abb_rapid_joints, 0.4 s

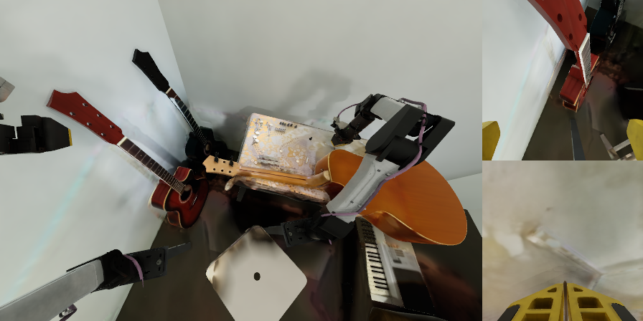R joints -39 135 113 -70 2 -34, 345 -594 32, -5 0 -100, -8 -100 0, 2. L joints 13 77 97 -83 5 12, 275 361 309, 46 2 -89, 0 -100 -2, 94. Camera 50 -1 567, 44 -15 -88, -17 -98 9
T_ROB_R: MoveAbsJ [-38.5,135.4,112.5,-69.5,1.8,-34.0], vmax, fine, tool0;
T_ROB_R: g_MoveTo 2.1;
T_ROB_L: MoveAbsJ [13.4,77.2,97.0,-83.1,4.9,12.2], vmax, fine, tool0;
T_ROB_L: g_MoveTo 94.3;

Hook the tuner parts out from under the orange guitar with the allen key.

T_ROB_R: MoveAbsJ [-38.1,135.1,112.7,-68.7,0.3,-34.1], vmax, fine, tool0;
T_ROB_R: g_MoveTo 0.0;
T_ROB_L: g_MoveTo 94.4;
